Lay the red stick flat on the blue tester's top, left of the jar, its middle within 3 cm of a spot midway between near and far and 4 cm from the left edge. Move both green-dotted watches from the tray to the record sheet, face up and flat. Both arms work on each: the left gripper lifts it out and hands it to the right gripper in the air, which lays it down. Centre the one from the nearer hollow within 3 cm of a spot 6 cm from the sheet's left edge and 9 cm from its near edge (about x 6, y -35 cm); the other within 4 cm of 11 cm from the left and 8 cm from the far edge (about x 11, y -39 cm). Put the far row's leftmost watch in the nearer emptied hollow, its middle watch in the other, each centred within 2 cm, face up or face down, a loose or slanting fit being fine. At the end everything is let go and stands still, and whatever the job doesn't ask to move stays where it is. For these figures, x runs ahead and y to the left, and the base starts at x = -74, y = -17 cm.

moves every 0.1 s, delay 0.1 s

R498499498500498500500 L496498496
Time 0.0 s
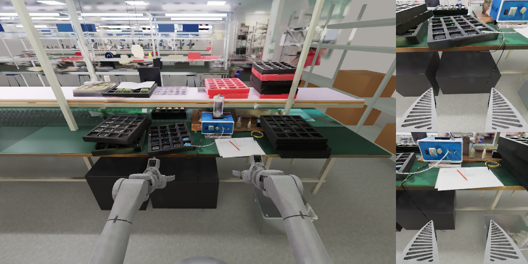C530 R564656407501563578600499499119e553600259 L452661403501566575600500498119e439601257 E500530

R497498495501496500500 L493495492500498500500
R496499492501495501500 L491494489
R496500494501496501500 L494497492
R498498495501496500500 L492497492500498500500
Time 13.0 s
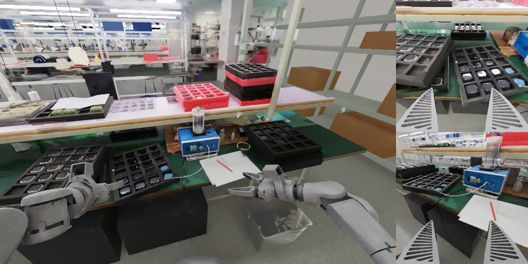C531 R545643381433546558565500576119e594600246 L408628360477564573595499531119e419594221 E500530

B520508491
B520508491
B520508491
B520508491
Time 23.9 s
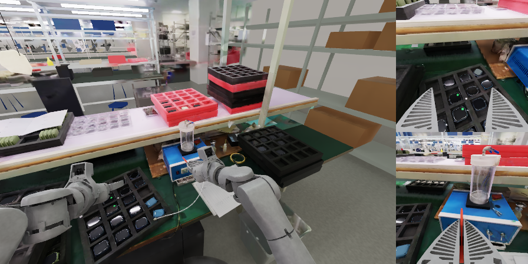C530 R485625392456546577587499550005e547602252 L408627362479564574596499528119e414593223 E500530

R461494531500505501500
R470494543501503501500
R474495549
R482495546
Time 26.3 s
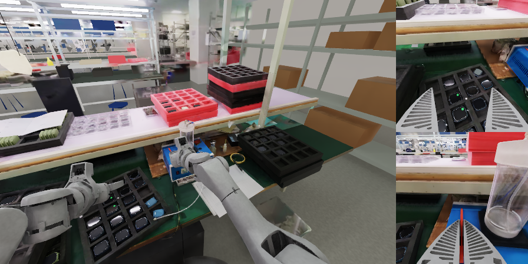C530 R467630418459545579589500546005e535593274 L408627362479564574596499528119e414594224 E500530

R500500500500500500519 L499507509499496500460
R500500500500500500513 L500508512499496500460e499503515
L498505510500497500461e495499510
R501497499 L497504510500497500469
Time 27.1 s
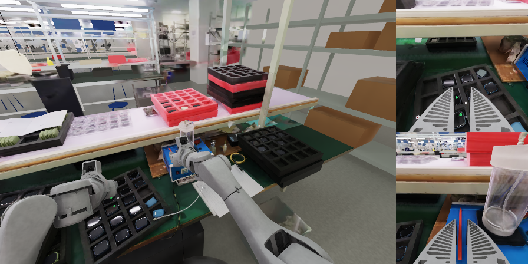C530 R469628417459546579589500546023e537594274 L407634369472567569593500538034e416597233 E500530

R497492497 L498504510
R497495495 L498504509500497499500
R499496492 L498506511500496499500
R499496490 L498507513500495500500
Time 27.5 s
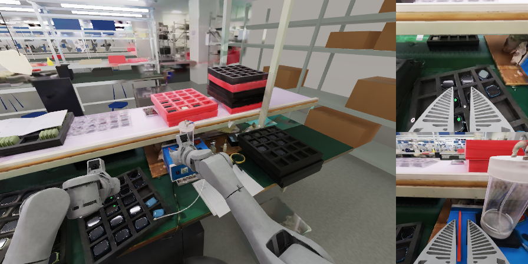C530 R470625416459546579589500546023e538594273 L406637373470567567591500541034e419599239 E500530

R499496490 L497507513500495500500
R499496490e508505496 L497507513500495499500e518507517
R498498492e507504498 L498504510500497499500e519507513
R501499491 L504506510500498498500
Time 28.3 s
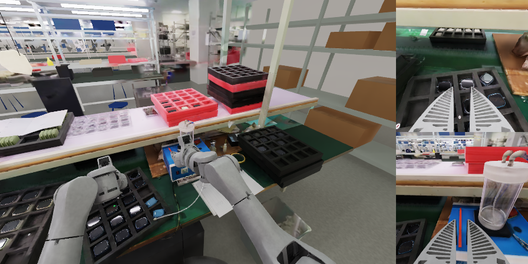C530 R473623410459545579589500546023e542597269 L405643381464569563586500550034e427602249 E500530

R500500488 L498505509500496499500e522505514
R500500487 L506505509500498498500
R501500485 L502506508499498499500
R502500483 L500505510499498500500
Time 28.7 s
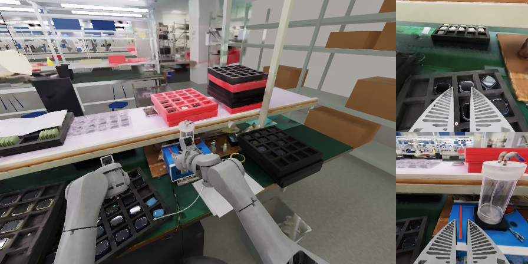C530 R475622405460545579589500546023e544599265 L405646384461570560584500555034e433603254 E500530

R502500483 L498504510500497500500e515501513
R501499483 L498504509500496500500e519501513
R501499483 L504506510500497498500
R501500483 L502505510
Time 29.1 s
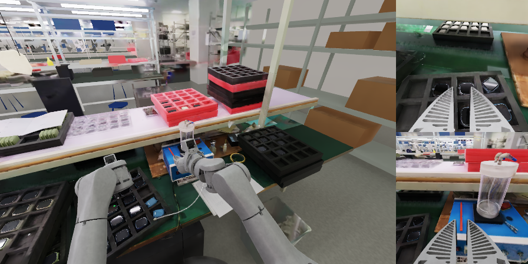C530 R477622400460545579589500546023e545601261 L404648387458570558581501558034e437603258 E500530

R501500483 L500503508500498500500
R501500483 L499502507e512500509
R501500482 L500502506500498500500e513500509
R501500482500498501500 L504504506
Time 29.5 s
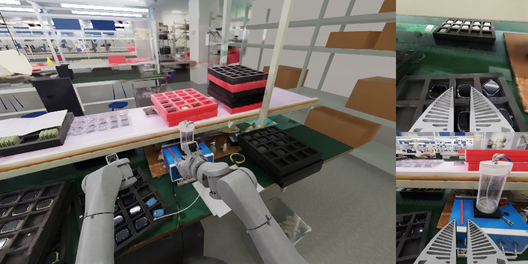C530 R479621395459545579589500546023e547602256 L403649390457570557580501560034e440602261 E500530

R500500483 L501504505500498499500
R501499483 L499502505
R501499483500498500500 L498502505
R500500487 L497501504
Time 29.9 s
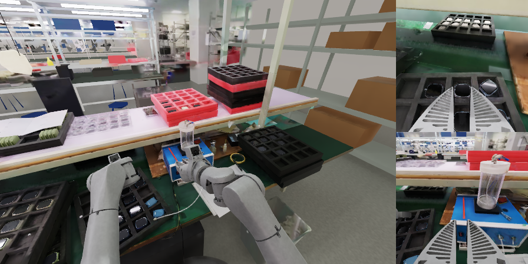C530 R481620388458545579588500547023e550603251 L404651392457571556579500561034e442602263 E500530

R498501486499497500540 L498501503500499500500e507499505
R497500484499496501540 L499501502e508500504
R498500483500496501530 L503503502
R499500483500496500512 L501504501
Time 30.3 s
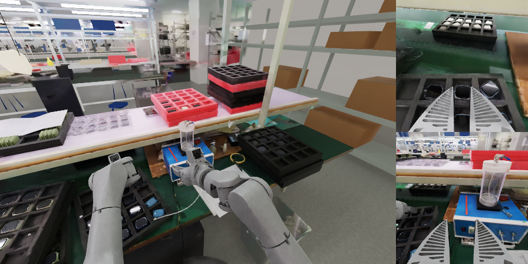C530 R481621383455546577586500550065e554604248 L404652392456571555578500562034e443602264 E500530

R498499483500496500505 L499503501
R498499483500496500500 L499502501
R498500482499496501500 L499502501
R498501487499497501500 L499502501
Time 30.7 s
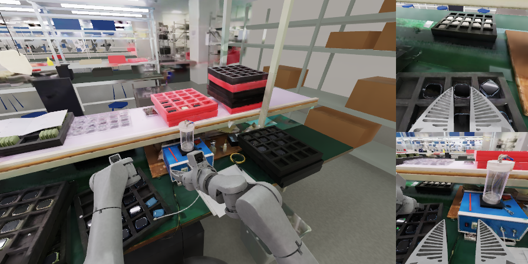C530 R481620377452546575584500555069e558605245 L404653392456571555578500562034e443602264 E500530

R497501488500496500500
R495500485500495500500
R495500484500494501500
R495500483500494501500
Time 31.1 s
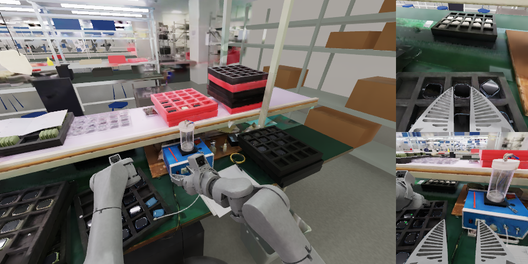C530 R480621372447546571580500560069e562605244 L403653392456571555578500562034e443602264 E500530

R496499484500495500500
R495498484500494501500
R496500488499496501500e512499500
R497499490500497500500
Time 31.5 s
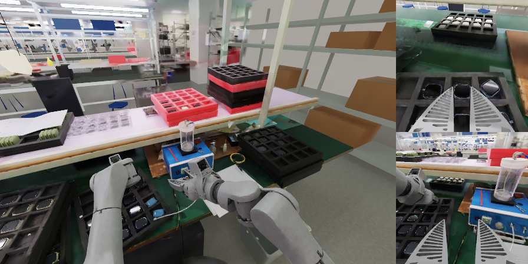C530 R479622367443547568577500564069e566605242 L403653392456571555578500562034e443602264 E500530

R496498490501496500500
R493498488500495501500
R493497489500495501500
R495497490500496501500
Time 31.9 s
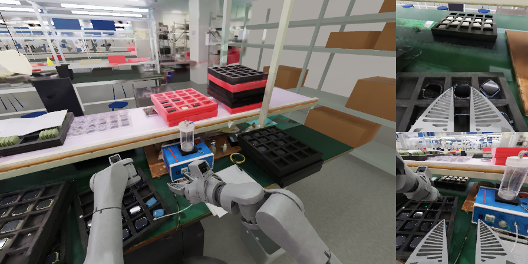C530 R479622363440547565573500568069e570604242 L403653392456571555578500562034e443602264 E500530

R496497492501497501500
R496497492501497501500
R496498492500497501500
R496498492
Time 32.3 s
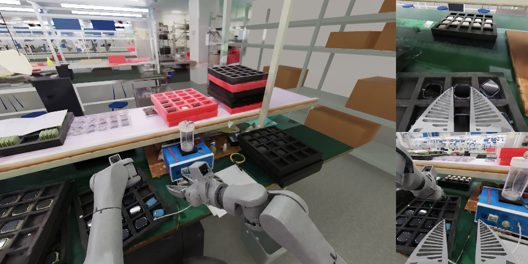C530 R478622360438547562570500571069e573604242 L403653392456571555578500562034e443602264 E500530

R496498495
R496498495500498501500
R496497494500497501500
R496497493500497501500
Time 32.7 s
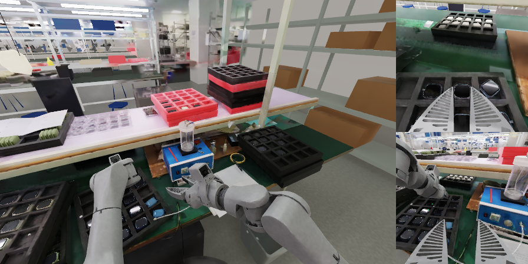C530 R478623359436548561569500572069e574604241 L403653392456571555578500562034e443602264 E500530

R496496494
R496496494501498501500
R496497494500497501500
R495498493500497501500
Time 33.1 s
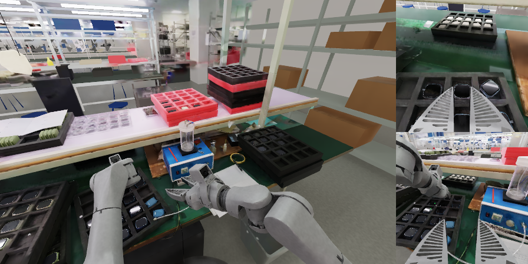C530 R477622357435547559567500574069e576603241 L403653392456571555578500562034e443602264 E500530

R496497494
R496496494501497501500
R496498495e506499502
R497498497
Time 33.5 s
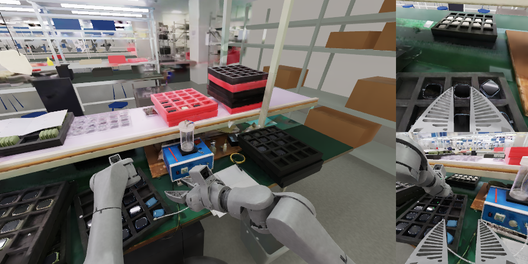C530 R477622355433547557565500576069e577603241 L403653392456571555578500562034e443602264 E500530

R497497499
R496496499
R496496499
R496496499
R496497499
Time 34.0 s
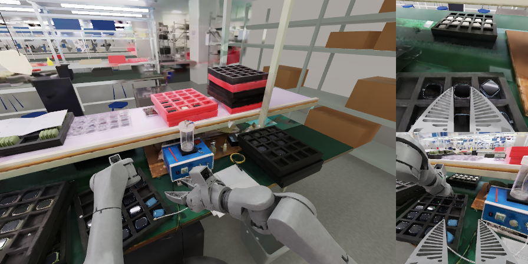C530 R477622355433547558565500576069e578603241 L403653392456571555578500562034e443602264 E500530

R497498499
R499499500
R499499500
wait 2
L500503501
L499507502
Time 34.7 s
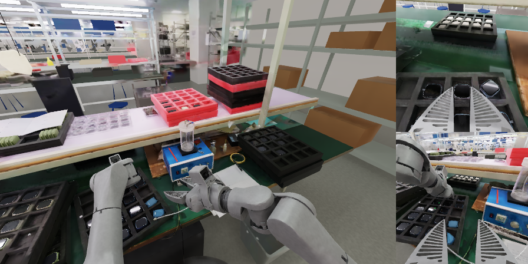C530 R476622355433547557565500576069e578603241 L403654393456571555578500562034e443602264 E500530

L499507501
L499506500
L500505500
L500505500
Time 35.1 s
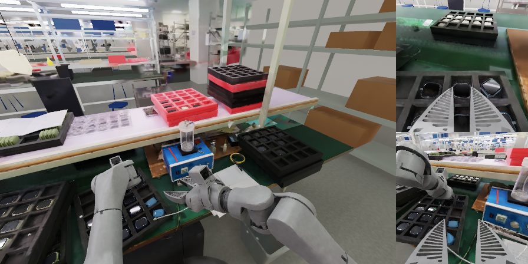C530 R476622355433547557565500576069e578603241 L403656393456571555578500562034e442602264 E500530

L500503500
hold
L500501501500499500496
L499502502
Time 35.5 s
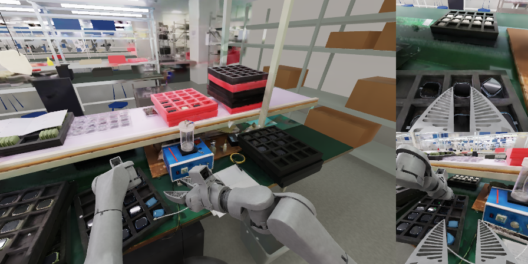C530 R476622355433547557565500576069e578603241 L403657393456571555578500562033e443602264 E500530

L499501502500497500500
L499501501499495500500
L500501501499491500500
L500501502500489500500
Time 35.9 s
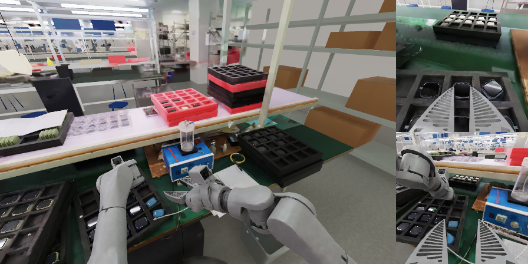C530 R476622355433547557565500576069e578603241 L403657394452571552574501568031e446601267 E500530

L500501502500488499500
L500501503500487499500
L501501503500489499500
L502501503500491499500
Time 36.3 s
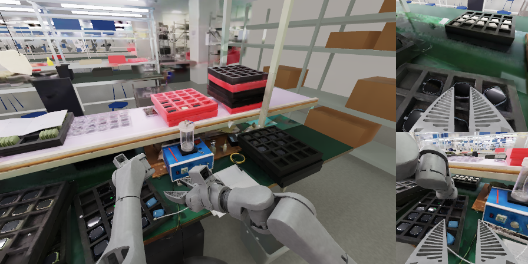C530 R476622355433547557565500576069e578603241 L402657394444570544562501578031e451599273 E500530

L502502502500495499500e512495509
L503502501e508498504
L504499500
L505497499
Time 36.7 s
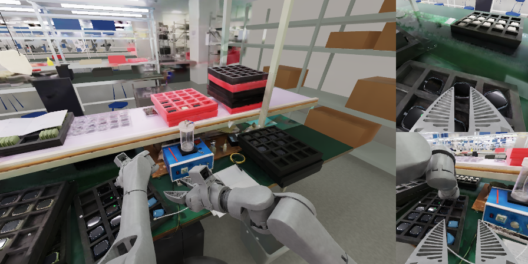C530 R476622355433547557565500576069e578603241 L402657395442570541557500582031e455598276 E500530

L504491498
L503487498
L499488497500502499505
L496490495500504499505
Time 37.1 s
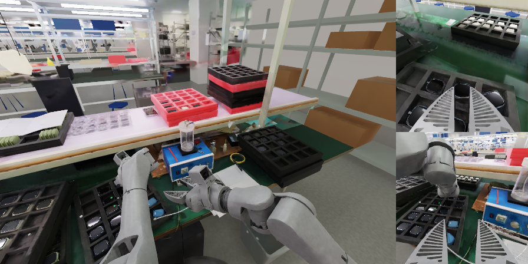C530 R476622355433547557565500576069e578603241 L402652394443571541558500581032e455598275 E500530

L488496488499507500500
L483500483499510500500e488510476
L477502476499512500500e480512468
L475502473499513500500
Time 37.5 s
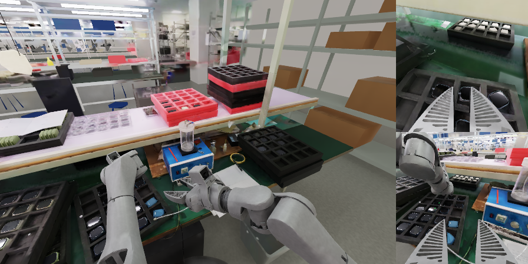C530 R476622355433547557565500576069e578603241 L397651389449571549569499573034e450601267 E500530

L476502475499511501500
L479502479499509501500
L488506487499506501500
L493510492499503501500
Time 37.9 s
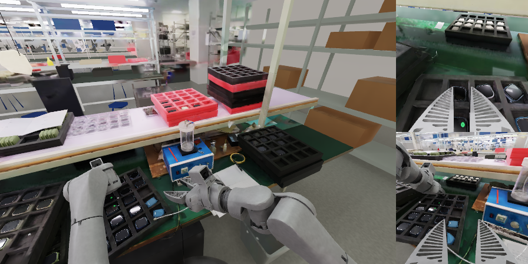C530 R476622355433547557565500576069e578603241 L389652382455571555577500563034e440603257 E500530

L499507498
L500503500e493500497
L501500501e494500498
L498500499
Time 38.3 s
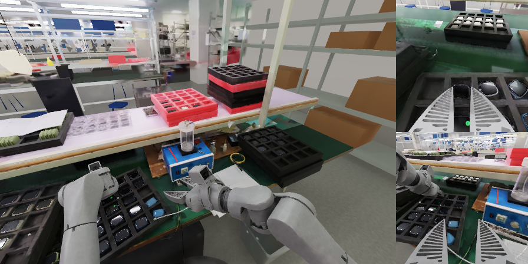C530 R476622355433547557565500576069e578603241 L389653382456571555578500562034e438603255 E500530

hold
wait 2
L500503499
L500507499
L500507499
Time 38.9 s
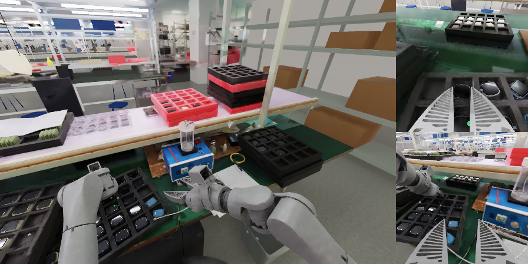C530 R476622355433547557565500576069e578603241 L388655381456571555578500563034e437603255 E500530

L500506500
L500505501
L499505500
L499502500
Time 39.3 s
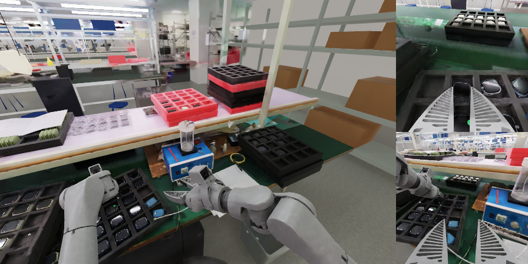C530 R476622355433547557565500576069e578603241 L389657381456571555578500562034e437603254 E500530

hold
L498501501500499500496
L497502503
L497501503e492498502
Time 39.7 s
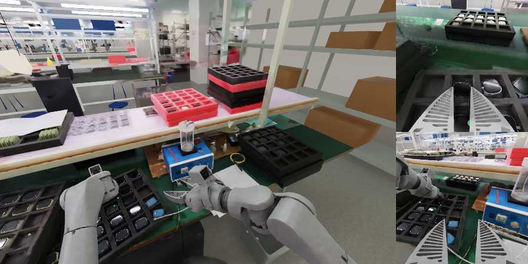C530 R476622355433547557565500576069e578603241 L388657381456571555578500563032e436603254 E500530

L497500503e491498502
L497500502
L498500501
L499499499
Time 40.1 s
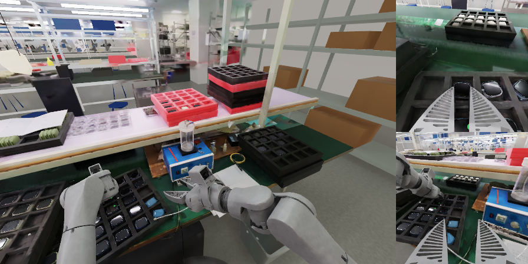C530 R476622355433547557565500576069e578603241 L388657382456571555578500563031e435603255 E500530

L500497498
L501491498
L501487498
L502486498500500500505
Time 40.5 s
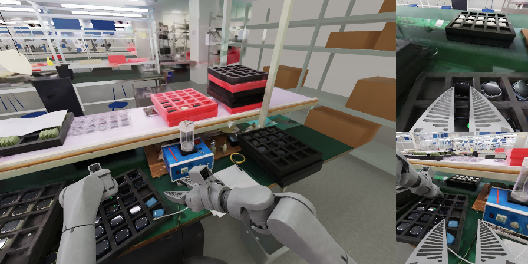C530 R476622355433547557565500576069e578603241 L388654382455571555577500563031e435603254 E500530

L504488496500501500505
L510493490
L513499483
L520502477
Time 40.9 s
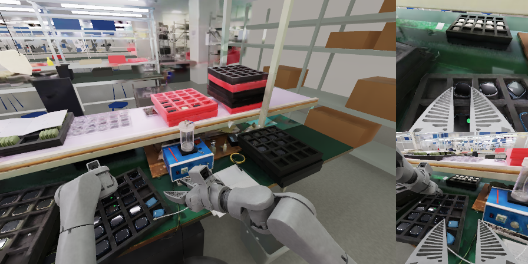C530 R476622355433547557565500576069e578603241 L391650379456570555578500563035e438604252 E500530

L523502473
L520503476
L516504480
L508506487
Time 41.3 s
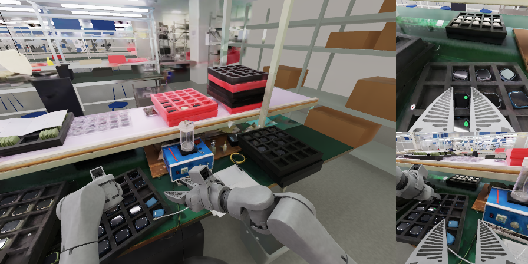C530 R476622355433547557565500576069e578603241 L399651370456571555578500562035e442605244 E500530

L502509493
L499506497
L500503499
hold
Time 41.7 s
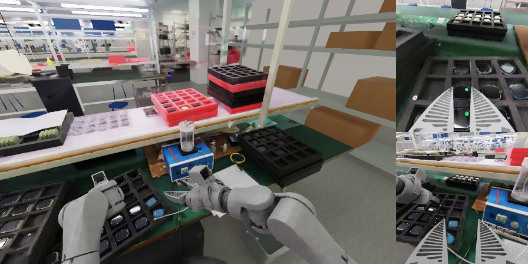C530 R476622355433547557565500576069e578603241 L400653368456571555578500563035e443605241 E500530

hold
L499503500
L499507500
L499507500
L499506500
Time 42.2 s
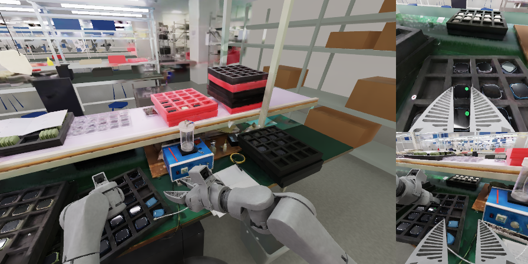C530 R476622355433547557565500576069e578603241 L400655368456571555578500563035e443604241 E500530

L500505500
L500505500
L500503500
hold
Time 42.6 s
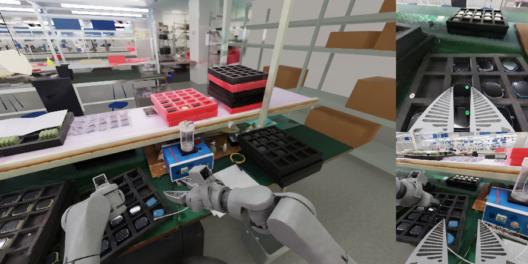C530 R476622355433547557565500576069e578603241 L400657368456571555578500563035e442604240 E500530

L499501501500500500496
L498501502
L497501503
L496500504
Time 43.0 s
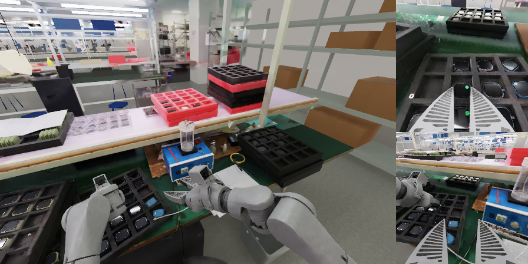C530 R476622355433547557565500576069e578603241 L399657369456571555578500563032e442604240 E500530

L496500504
L496501503
L497501502
hold
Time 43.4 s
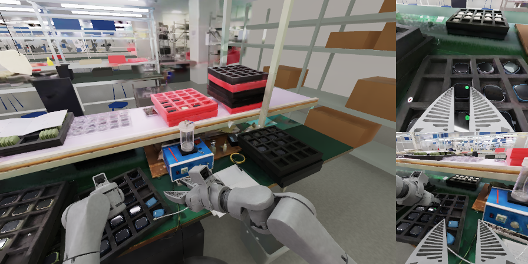C530 R476622355433547557565500576069e578603241 L398657370456571555578500563032e442604242 E500530

L500499499
L501498497
L501493497
L500489498
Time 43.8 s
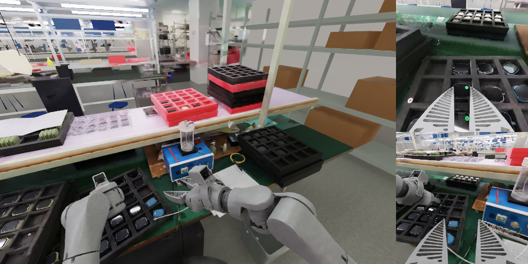C530 R476622355433547557565500576069e578603241 L399656369456571555578500563031e442604242 E500530

L501487498500500500504
L503487498
L507492492
L511497487
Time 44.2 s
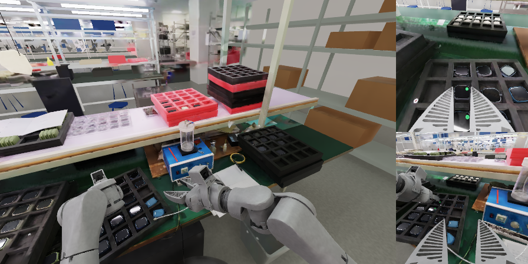C530 R476622355433547557565500576069e578603241 L399651368455570555578500563034e443605241 E500530

L513502484
L511503483
L505505489
L501508494
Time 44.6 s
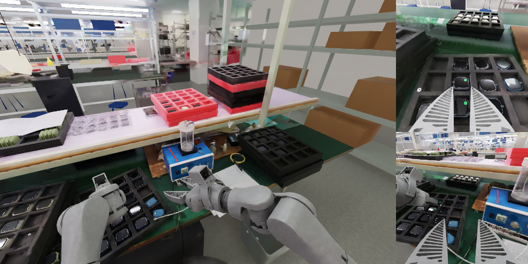C530 R476622355433547557565500576069e578603241 L404652363456571555578500562034e445604236 E500530

L500506498
L500502499
hold
hold
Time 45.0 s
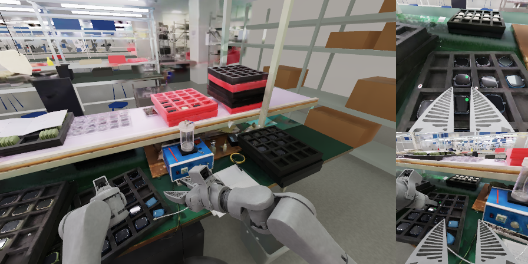C530 R476622355433547557565500576069e578603241 L404653362456571555578500563034e445604235 E500530

L499503500
L498507499
L498508499
L499506499
L499505500
